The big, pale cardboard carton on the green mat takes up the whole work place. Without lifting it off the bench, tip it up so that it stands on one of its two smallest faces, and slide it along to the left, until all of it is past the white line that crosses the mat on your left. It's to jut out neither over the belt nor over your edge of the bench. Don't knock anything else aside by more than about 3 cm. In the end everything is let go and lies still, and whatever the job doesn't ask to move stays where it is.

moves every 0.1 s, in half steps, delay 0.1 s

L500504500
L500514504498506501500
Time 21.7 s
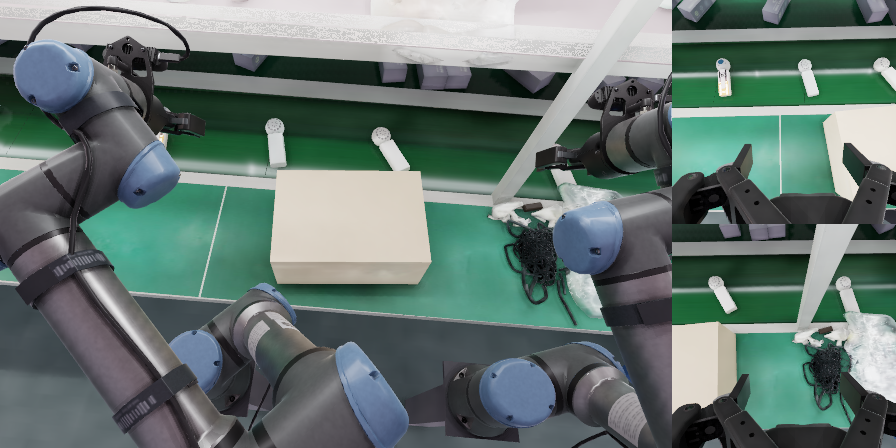C563 R608658357502590544600501493088 L427653372503586550600501492087

L498528508495516503500
L498546513493524504500
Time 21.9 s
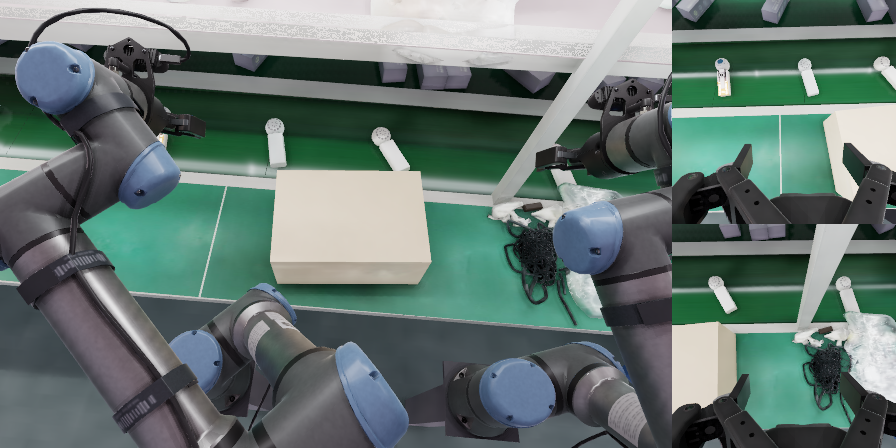C563 R608658357502590544600501493088 L427655372505587549599502488087

L499562514490532503500
L503574517490538503500
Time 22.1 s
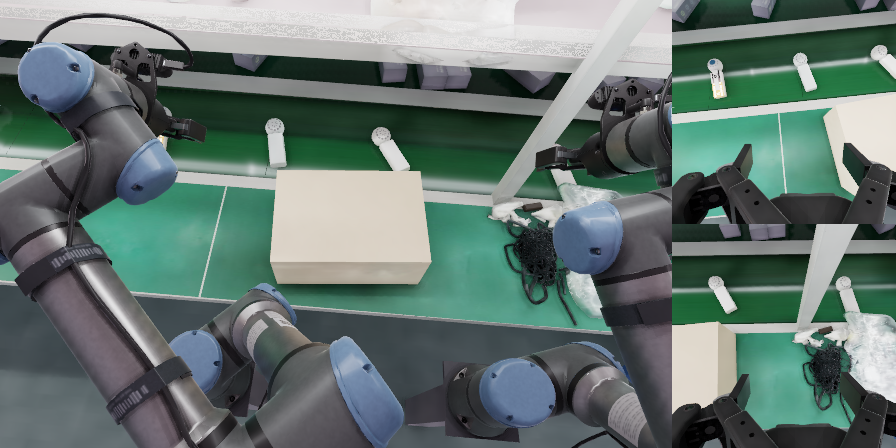C563 R608658357502590544600501493088 L427660373508588546598502479087

L505584518490544503500
L509596516490548503500
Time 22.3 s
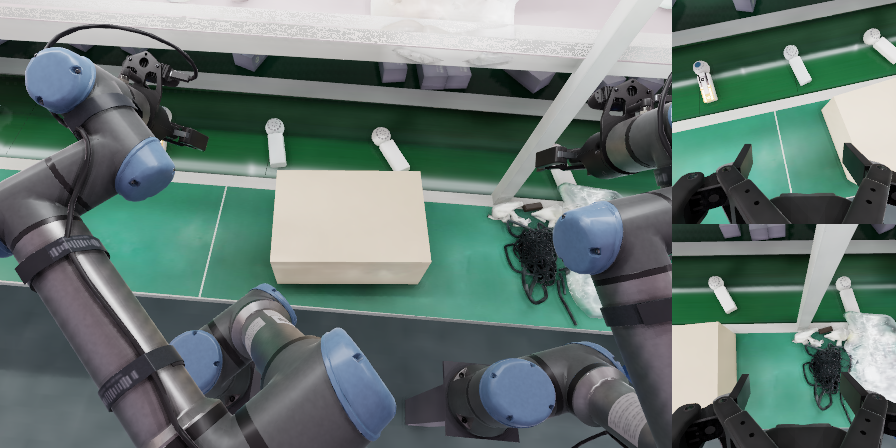C563 R608658357502590544600501493088 L427667375513590542594503466087

L511604512490554503500
L514610508492558502500
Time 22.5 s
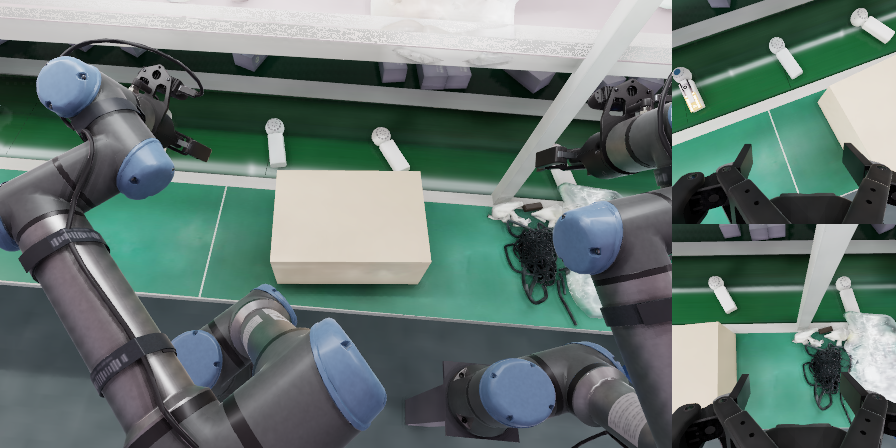C563 R608658357502590544600501493088 L428676376518591536587502451087

L519612505493560499500
L525614500494562497500
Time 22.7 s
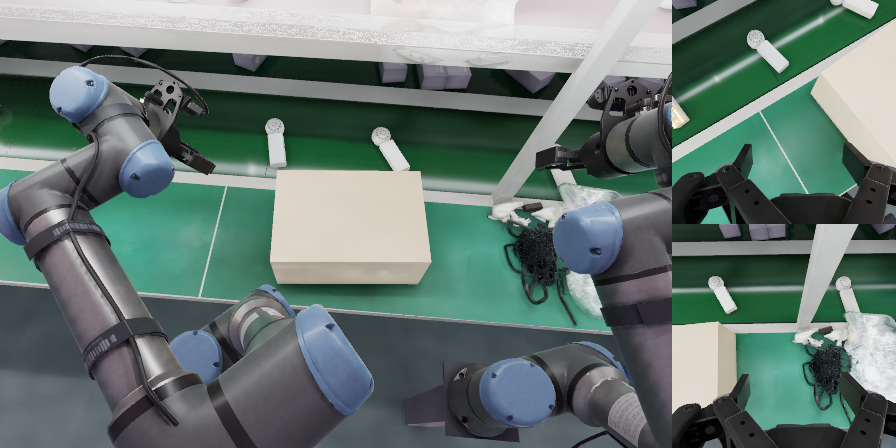C563 R608658357502590544600501493088 L430687377524592530576501435087

L531614494495562496500
L534612487499562494500
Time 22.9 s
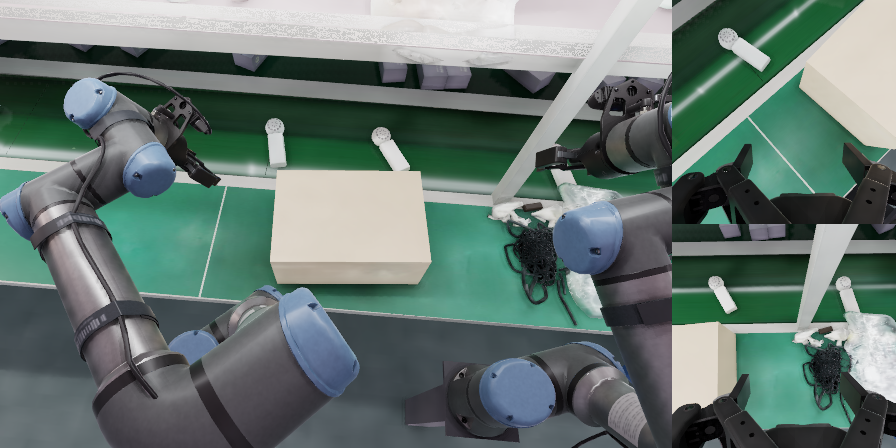C563 R608658357502590544600501493088 L432697376531592523562499421087

L537608484500560491500
L539602480501558490500
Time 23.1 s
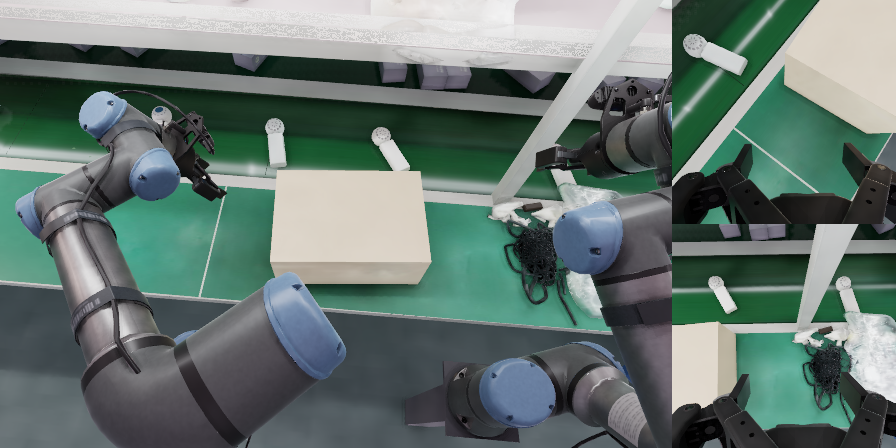C563 R608658357502590544600501493088 L436707375537592516546497411087

L539596476503556489500
L540588473505552488500
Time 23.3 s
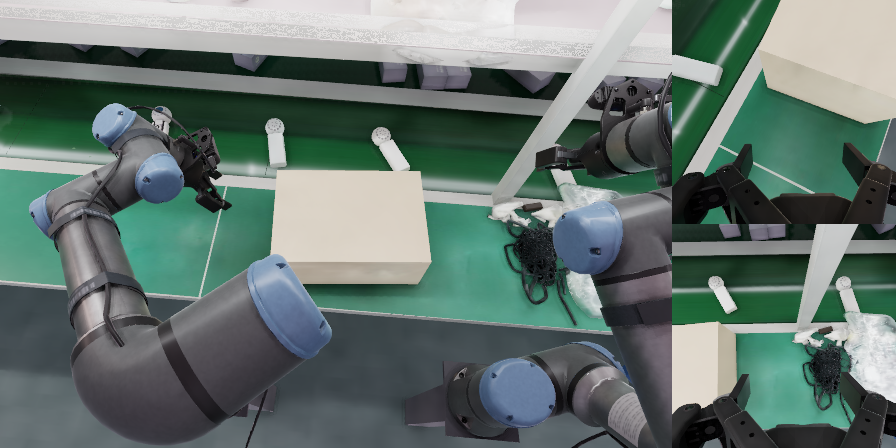C563 R608658357502590544600501493088 L439716373542590510529497404087

L537578472505546488500
L537568472505540488500
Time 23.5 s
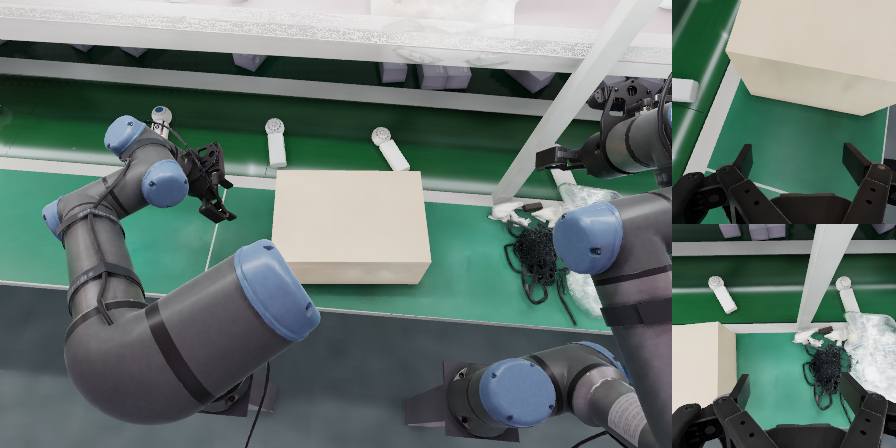C563 R608658357502590544600501493088 L443724370547588504514497401087

L532556475503534489500
L527544478504528491500
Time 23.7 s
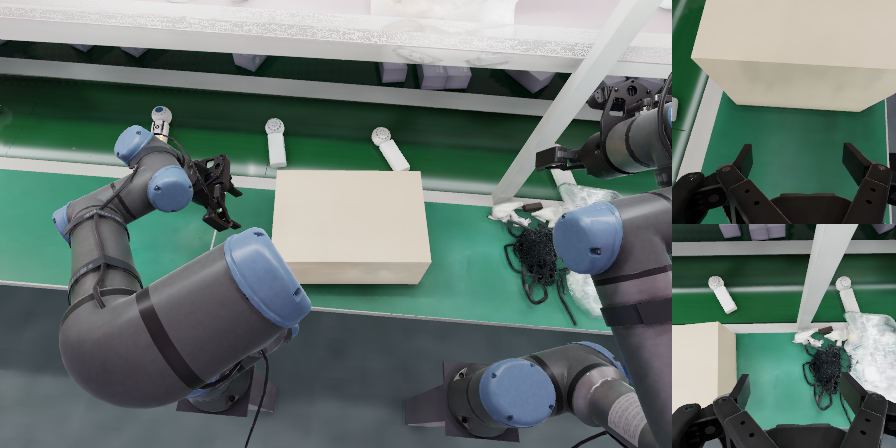C563 R608658357502590544600501493088 L446729368550587500502498400087

L521532484503522494500
L512518489502514496500
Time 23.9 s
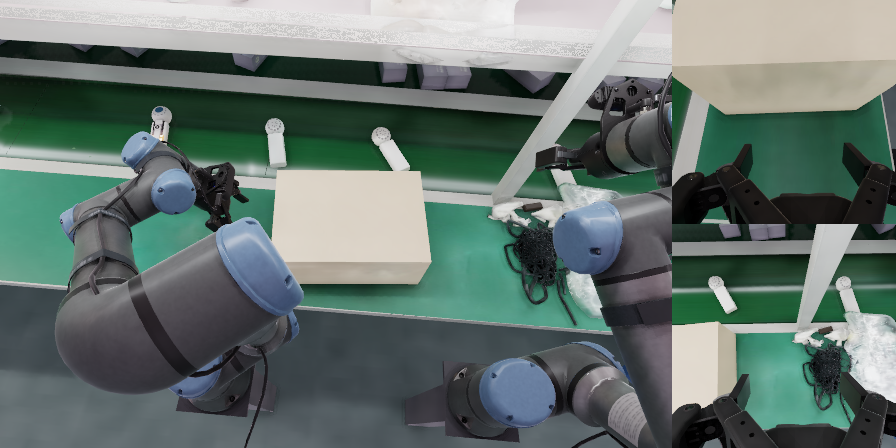C563 R608658357502590544600501493088 L448732366552585497495500400087

L507508496501506497500
hold
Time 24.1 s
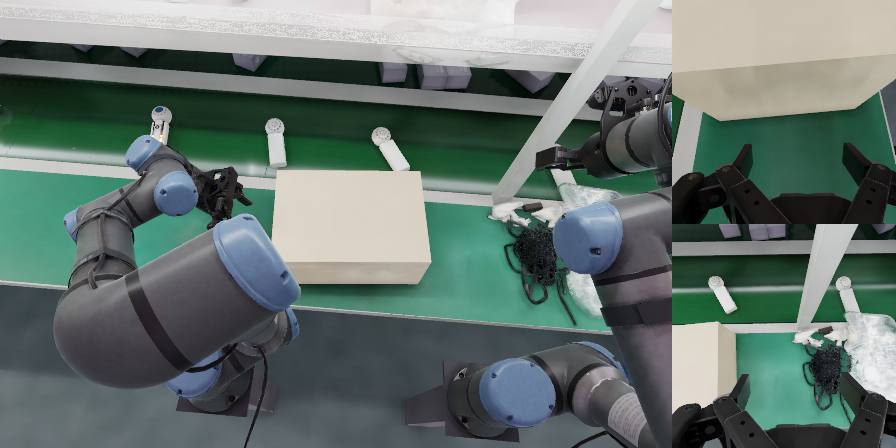C563 R608658357502590544600501493088 L448733365552585496492500400087

hold
hold
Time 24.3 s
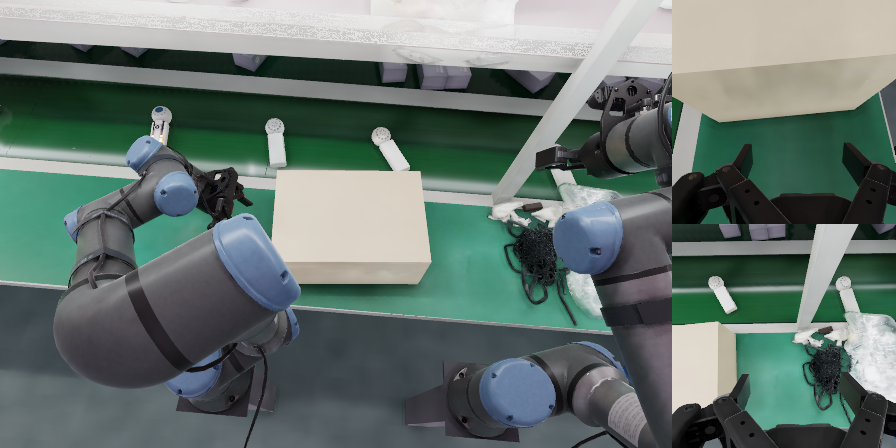C563 R608658357502590544600501493088 L449733365553585496492500400087

hold
R498502501
R494510506498494501500
R486522512496488500500
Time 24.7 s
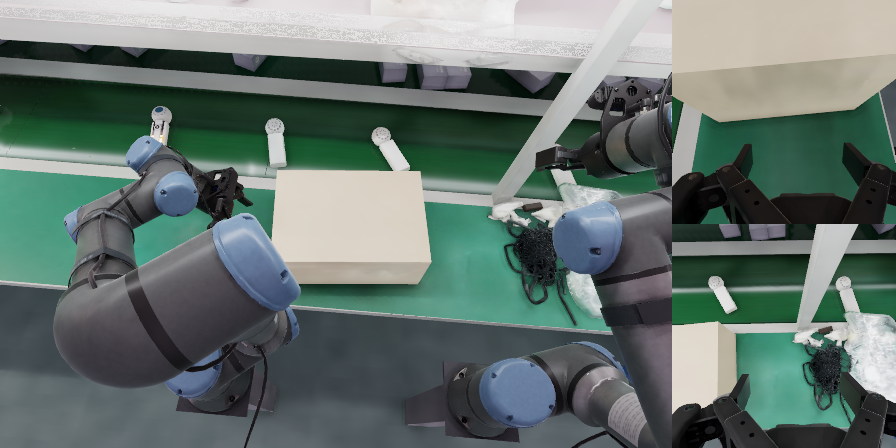C563 R607658357502590544600501493088 L449733365553585496492500400087

R478536517491480500500
R472548523489476501500
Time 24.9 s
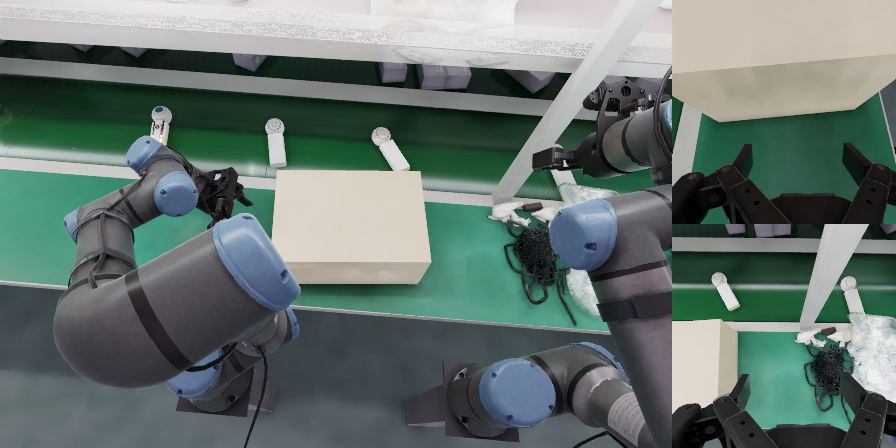C563 R606661358500591542600501499088 L449733365553585496492500400087

R466560526489470504500
R462570531489464504500
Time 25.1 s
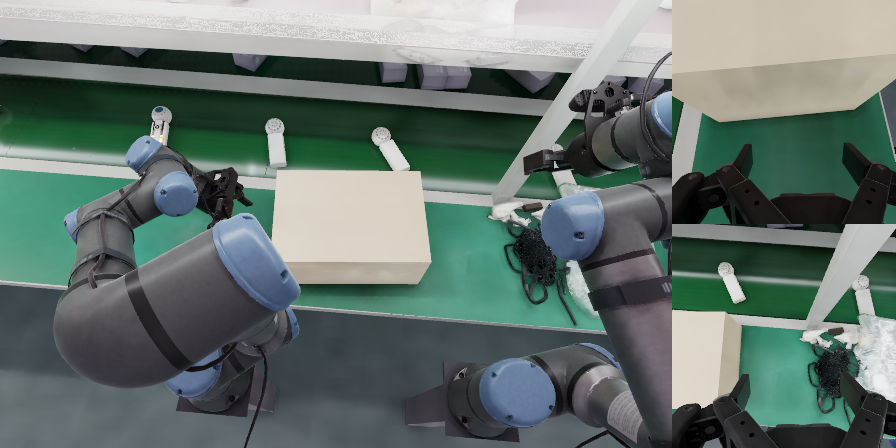C563 R602668361494593537599502511088 L449733365553585496492500400087

R460576530490460506500
R457584529491456508500
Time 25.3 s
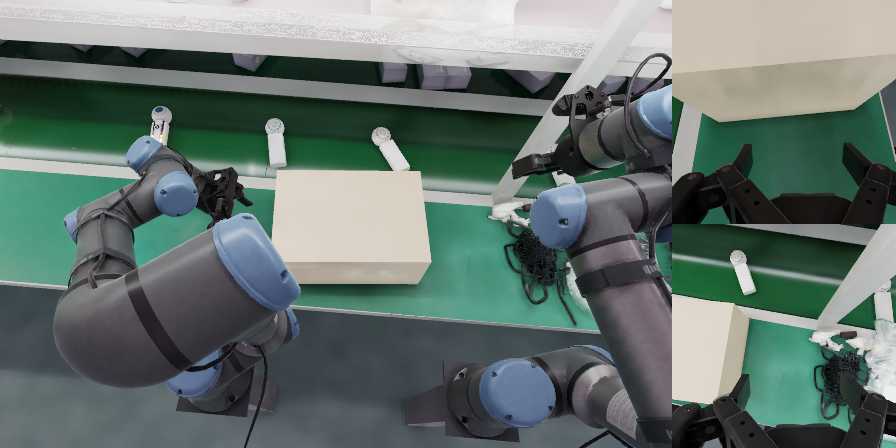C563 R598675364487594533597505524088 L449733365553585496492500400087

R456588527491452512500
R453594527492450514500
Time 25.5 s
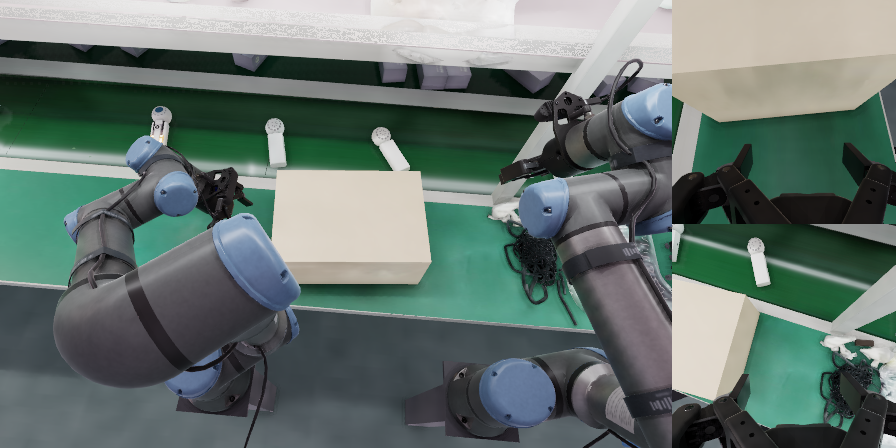C563 R595681366482594529594508534088 L449733365553585496492500400087

R455596526495448515500
R455598521498448517500
